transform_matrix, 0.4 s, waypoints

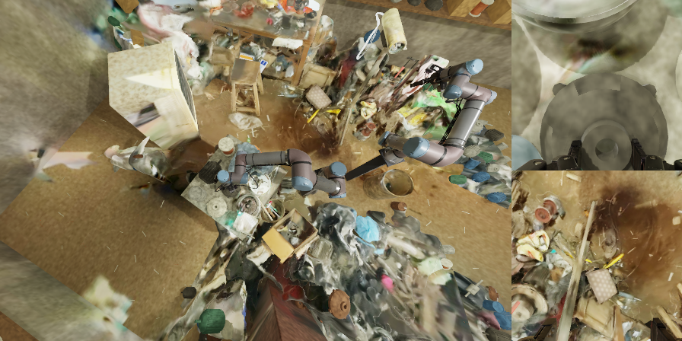R 371 -361 427, 47 0 -88, -1 100 -1, 88. L 153 1096 58, 0 1 -100, -28 96 1, 50. Camera -179 987 1449, 27 -9 -96, -30 -95 0
right matrix: -0.883 -0.011 0.469 0.371 -0.012 1.000 0.000 -0.361 -0.469 -0.006 -0.883 0.427; gripper: 0.088
left matrix: -0.961 -0.278 -0.001 0.153 -0.278 0.961 0.005 1.096 0.000 0.005 -1.000 0.058; gripper: 0.050

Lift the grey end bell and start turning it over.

right matrix: -0.934 -0.052 0.353 0.380 0.006 0.987 0.162 -0.331 -0.357 0.154 -0.921 0.412; gripper: 0.050
left matrix: -0.961 -0.278 -0.004 0.154 -0.278 0.961 -0.004 1.090 0.005 -0.002 -1.000 0.144; gripper: 0.010
